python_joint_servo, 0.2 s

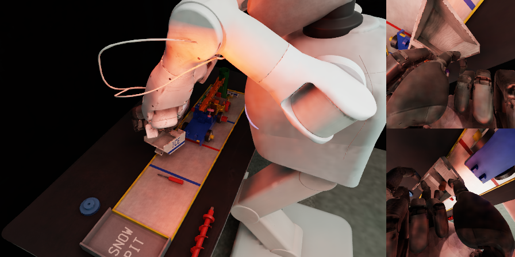R joints 114 -8 -50 90 -117 -22 -4, 427 65 125, 36 11 -93, -21 -96 -20, 33, tips -54 -72 198, -51 -113 198, -28 -77 96, -8 -81 90, 9 -89 81. L joints 129 0 -83 97 -38 -30 -4, 483 97 104, 2 2 -100, 98 -19 2, 2, tips -46 88 188, -46 97 189, -29 79 95, -10 81 92, 9 87 82. Camera 94 682 765, 27 -68 -68, -93 -36 0
right.servo_j([1.991, -0.136, -0.864, 1.573, -2.045, -0.383, -0.069])
right.gripper.move(0.033)
right.move_thumb(-0.054, -0.072, 0.198)
right.move_index(-0.051, -0.113, 0.198)
right.move_middle(-0.028, -0.077, 0.096)
right.move_ring(-0.008, -0.081, 0.090)
right.move_little(0.009, -0.089, 0.081)
left.servo_j([2.248, 0.006, -1.443, 1.692, -0.663, -0.519, -0.076])
left.gripper.move(0.002)
left.move_thumb(-0.046, 0.088, 0.188)
left.move_index(-0.046, 0.097, 0.189)
left.move_middle(-0.029, 0.079, 0.095)
left.move_ring(-0.010, 0.081, 0.092)
left.move_little(0.009, 0.087, 0.082)

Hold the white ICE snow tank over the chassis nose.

right.servo_j([1.976, -0.137, -0.862, 1.564, -2.049, -0.385, -0.076])
right.gripper.move(0.035)
right.move_index(-0.050, -0.112, 0.198)
left.gripper.move(0.000)
left.move_little(0.009, 0.088, 0.082)
